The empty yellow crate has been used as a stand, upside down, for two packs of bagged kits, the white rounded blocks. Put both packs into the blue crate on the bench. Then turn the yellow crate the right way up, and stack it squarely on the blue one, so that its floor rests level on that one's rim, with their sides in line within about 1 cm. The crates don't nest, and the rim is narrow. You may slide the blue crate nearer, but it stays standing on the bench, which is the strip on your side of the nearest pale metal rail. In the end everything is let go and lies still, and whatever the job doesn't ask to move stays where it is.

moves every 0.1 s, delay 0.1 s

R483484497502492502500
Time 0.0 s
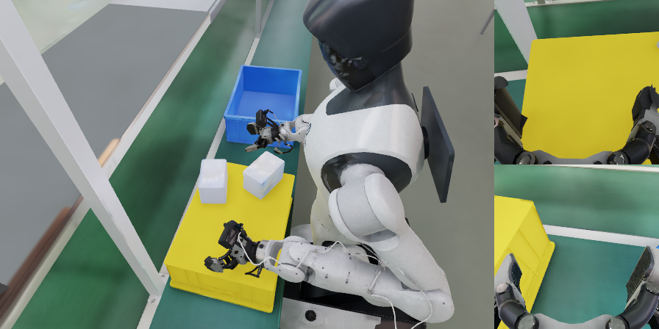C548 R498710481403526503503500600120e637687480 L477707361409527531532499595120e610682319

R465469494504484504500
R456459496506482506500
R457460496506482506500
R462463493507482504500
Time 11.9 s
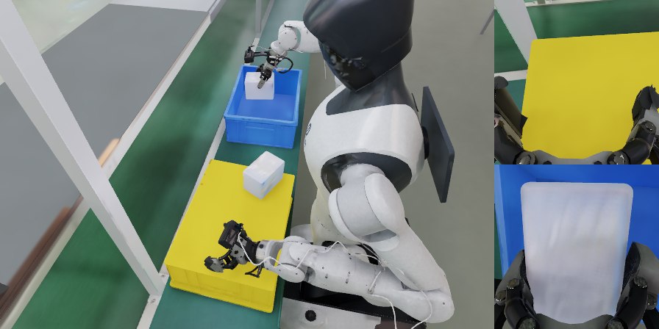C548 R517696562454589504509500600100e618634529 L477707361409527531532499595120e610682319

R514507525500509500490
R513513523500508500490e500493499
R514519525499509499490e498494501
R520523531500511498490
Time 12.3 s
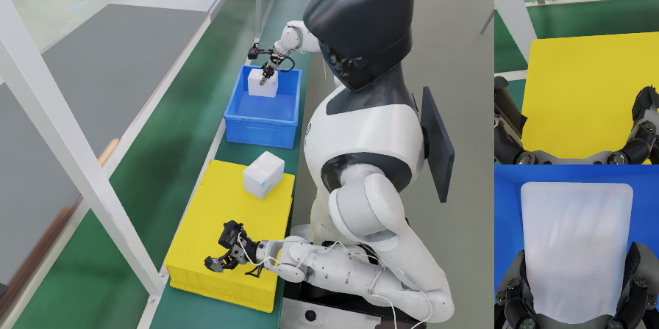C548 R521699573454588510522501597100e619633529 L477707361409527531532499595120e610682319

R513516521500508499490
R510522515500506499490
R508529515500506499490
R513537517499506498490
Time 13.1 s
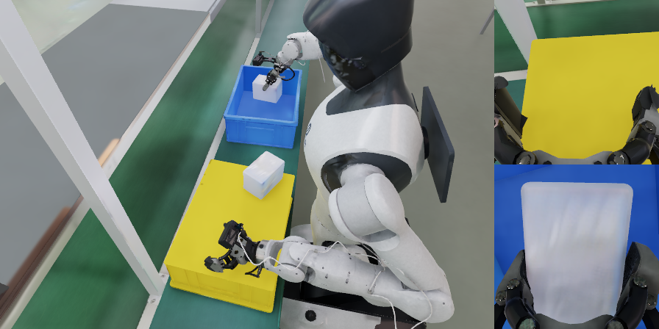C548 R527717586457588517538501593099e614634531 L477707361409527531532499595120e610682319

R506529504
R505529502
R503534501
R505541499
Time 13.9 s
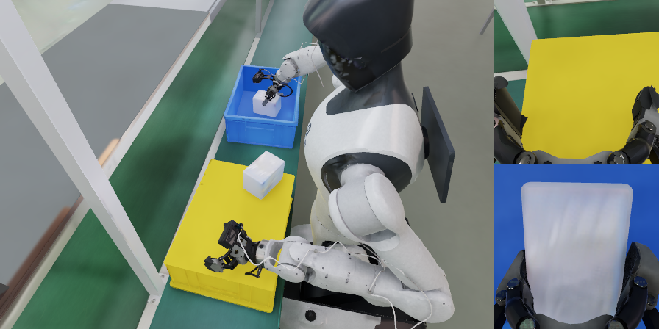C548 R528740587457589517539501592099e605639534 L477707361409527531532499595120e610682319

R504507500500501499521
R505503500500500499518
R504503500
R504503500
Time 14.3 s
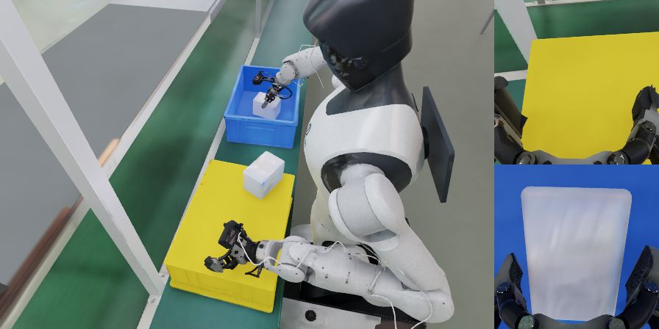C548 R528742587457589518539501592119e604639534 L477707361409527531532499595120e610682319

R505503500
R503503500
R502479500
R501456500
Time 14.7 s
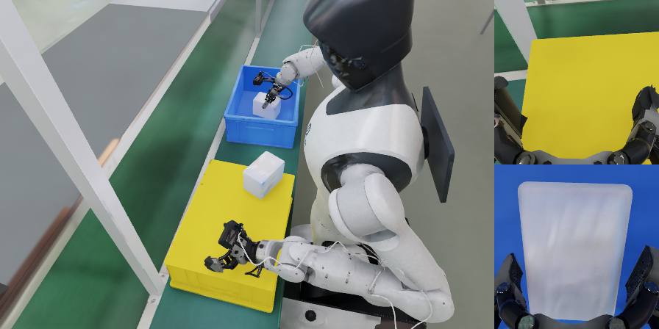C548 R529742587459589517539501592119e605639534 L477707361409527531532499595120e610682319

R497440502
R496440501
R496463501e510486496
R496485501e501491499
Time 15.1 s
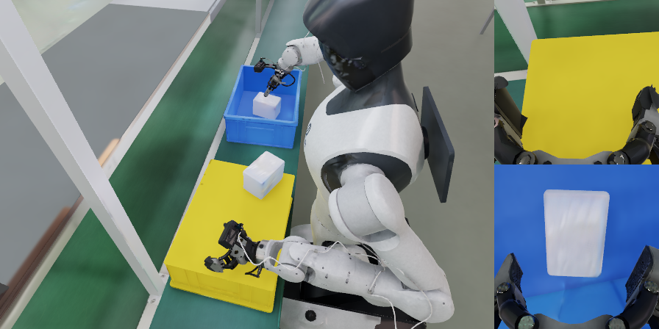C548 R529722587458589517539501592119e612634532 L477707361409527531532499595120e610682319

R501502498
hold
hold
hold
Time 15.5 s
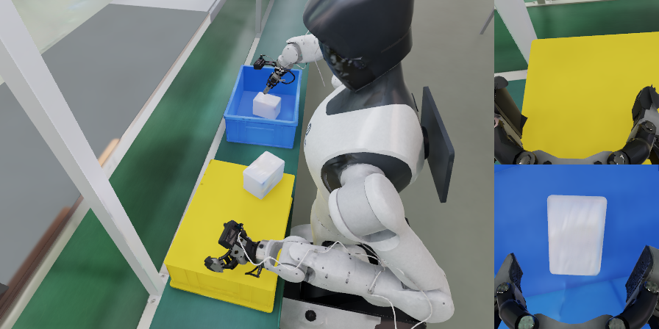C548 R529721587458589517539500592119e612633532 L477707361409527531532499595120e610682319

R491498488497497498500
R482497475494493497500
R474495468493491497500
R482496478496494498500
R484494477497494499500
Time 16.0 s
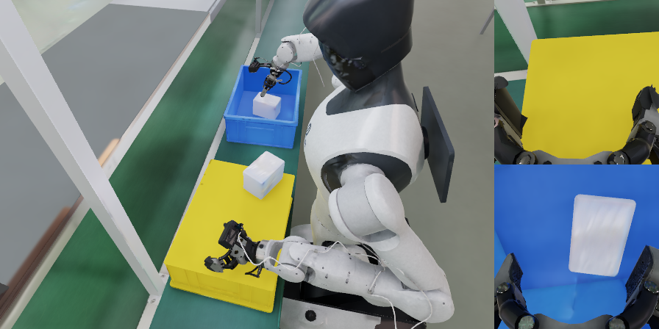C548 R524720578462592508532505595119e610634532 L477707361409527531532499595120e610682319

R486493471496493499500
R483491465495492499500
R488494475497494499500
R489493475497494500500
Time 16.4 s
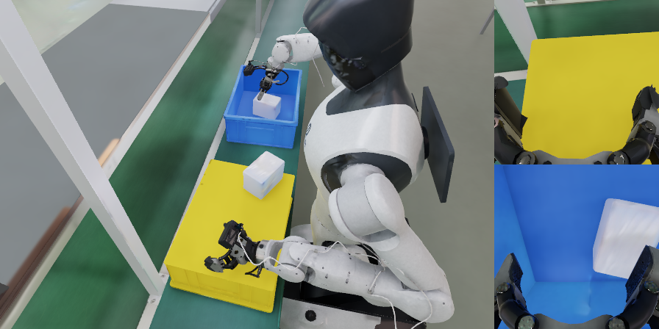C548 R519718567464593499523510597119e608635533 L477707361409527531532499595120e610682319

R489492470497494500500
R487489465496493500500
R491492475497494500500
R491492475498494500500
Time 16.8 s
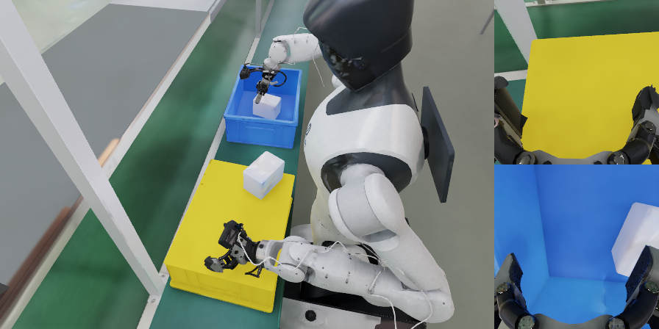C548 R515715556465593492515514598119e608635533 L477707361409527531532499595120e610682319

R491491469498493500500
R488489463497492500500
R492492475497495500500
R491492475497495500500
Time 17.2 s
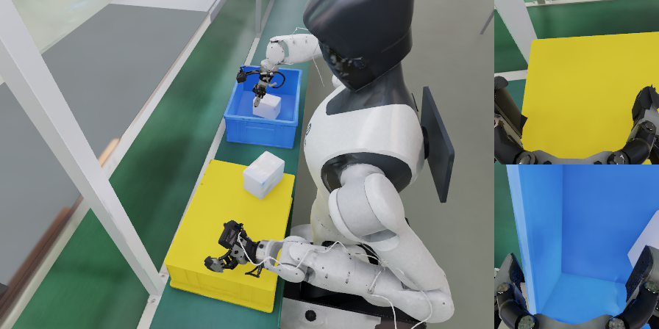C548 R512712544467593486507517598119e607636533 L477707361409527531532499595120e610682319

R491490470498493500500
R488489463497492501500
R492492474498495500500
R493492474498494500500
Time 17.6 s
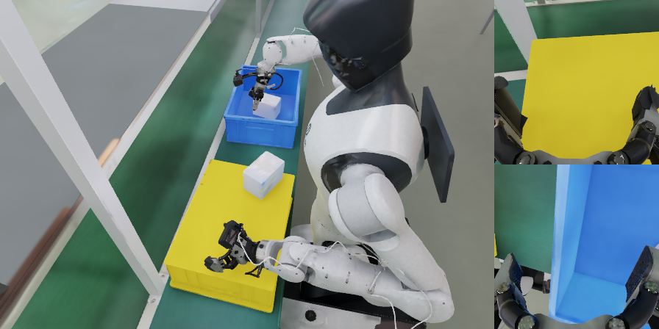C548 R509709533468593480499521598119e605637534 L477707361409527531532499595120e610682319

R491490469497493500500
R489489464496492500500
R492491475498494500500
R492491474498495500500
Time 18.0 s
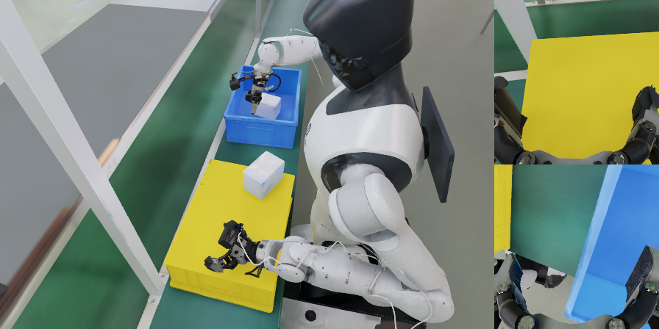C548 R506706521471592474490525596119e602638534 L477707361409527531532499595120e610682319

R491490469497494500500
R490489463497492501500
R493492475498494501500
R493492474498494500500
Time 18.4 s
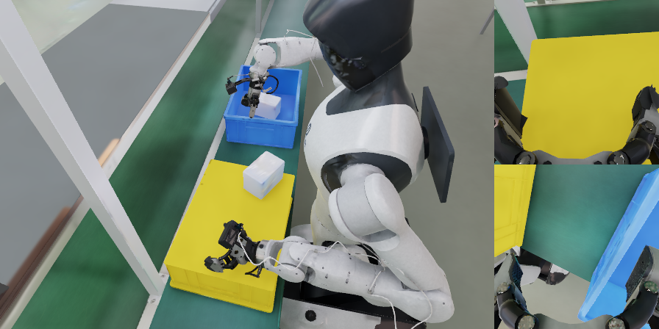C548 R503703509474591468483528594119e597640535 L477707361409527531532499595120e610682319

R491491470497493500500
R489488463496492500500
R493491475498495500500
R494491474498494501500e486511499
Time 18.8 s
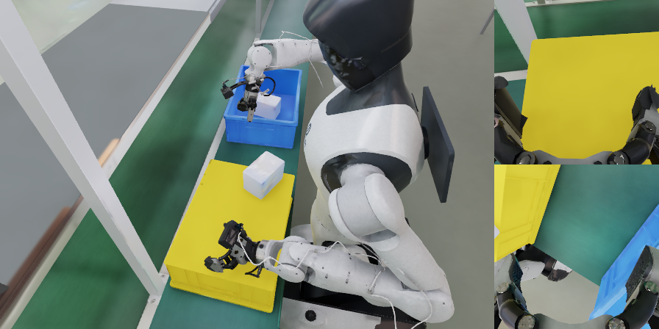C548 R500699498478590463475532591119e591642535 L477707361409527531532499595120e610682319

R494491469498493500500e482513499
R494492462498492500500
R496494473499494500500
R498492474500493501500
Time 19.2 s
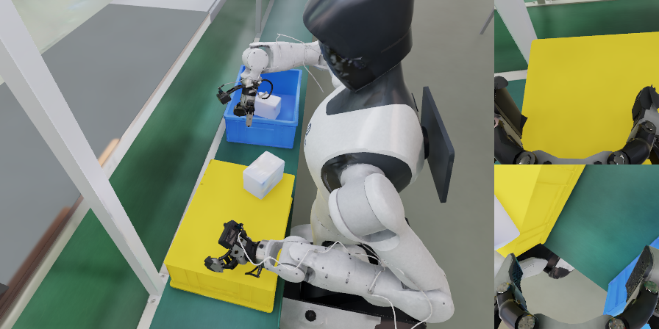C548 R498696486481589459467534588119e584646535 L477707361409527531532499595120e610682319

R500492469501492501500
R501490462501491502500
R500492474500493501500
R504493475502493501500
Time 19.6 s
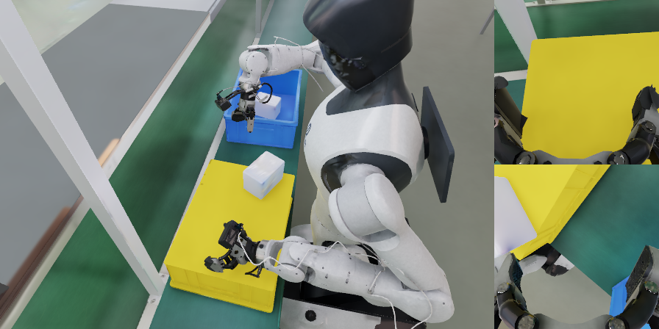C548 R499694474485589458458533584119e578648534 L477707361409527531532499595120e610682319

R507493470503492502500
R509492463503489503500e481495497
R506495474503492502500e486492498
R509494476504493502500
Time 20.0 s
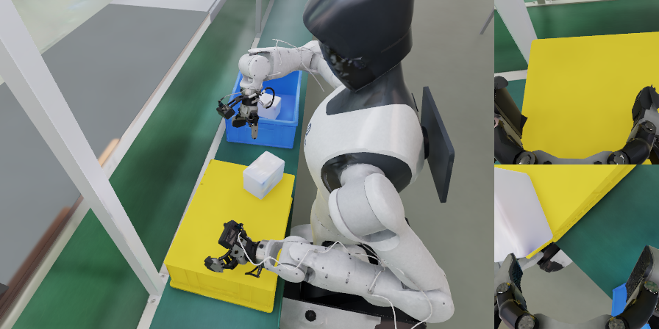C548 R501691463487591459448529580119e572648532 L477707361409527531532499595120e610682319

R513494472506492503500
R517494466507489503500
R512496476505492502500
R514496477505492503500e485485496
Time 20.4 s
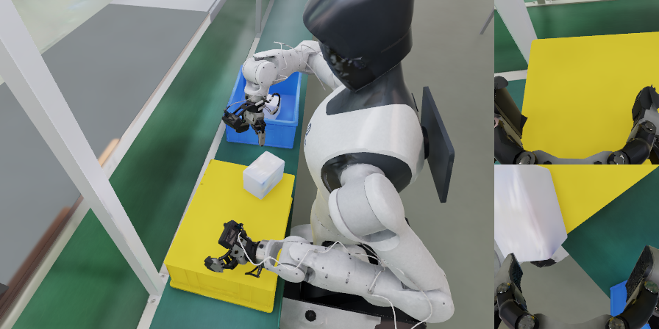C548 R506689452489593465439521576119e564647530 L477707361409527531532499595120e610682319

R518496475507492504500e481480495
R521495473508490505500
R514497481506493503500
R512498484505494502500
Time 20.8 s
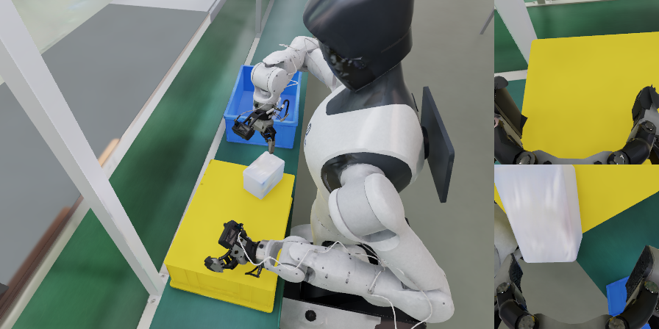C548 R513688443488595472430512571119e557641528 L477707361409527531532499595120e610682319

R510498485505495503500e485480492
R511497486504494503500e487476493
R508497491504496502500
R506498492503497501500
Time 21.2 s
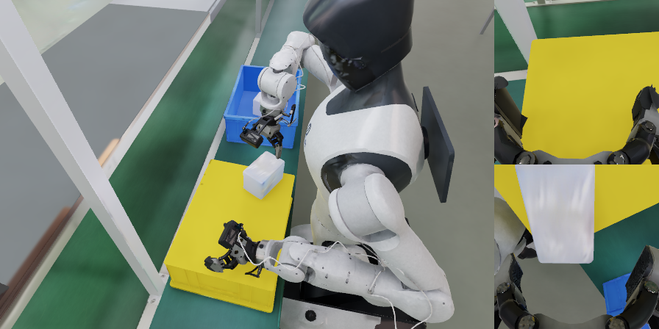C548 R517687437487596477426506567119e551636525 L477707361409527531532499595120e610682319

R505499492502497501500
R504499494502497501500e495479495
R505499494502498501500e496474495
R503499496503498502500
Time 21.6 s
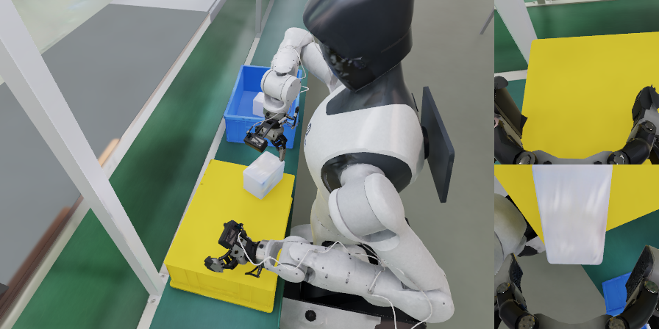C548 R519687434487597478423504564119e548632522 L477707361409527531532499595120e610682319

R504499495503498502500
R503499497
Re502486499
Re503487500
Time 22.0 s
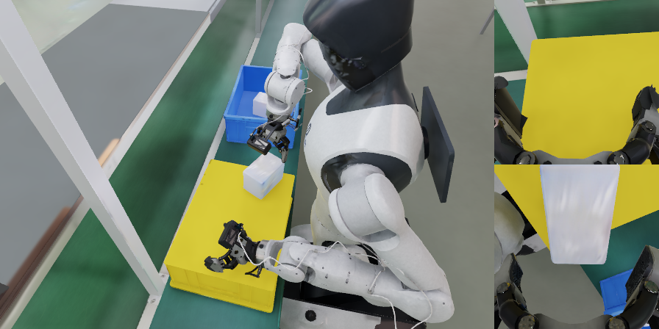C548 R521686432486597481422501563119e546627520 L477707361409527531532499595120e610682319

hold
hold
hold
hold
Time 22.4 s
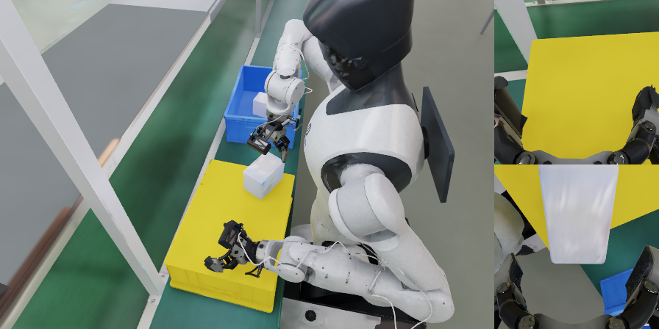C548 R521686433485597481422500563119e546625520 L477707361409527531532499595120e610682319

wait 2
R497515497
R495530495
R497533496
R496532496
R495532495e491508494
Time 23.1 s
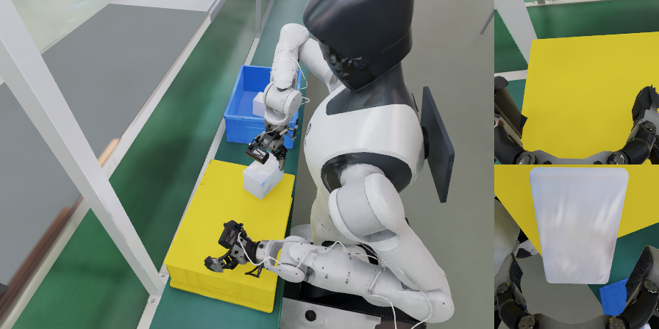C548 R519696431484597481421500562119e544628519 L477707361409527531532499595120e610682319

R496531496e492508494
R497519499
R499508500500501499460
R499502500500501500460
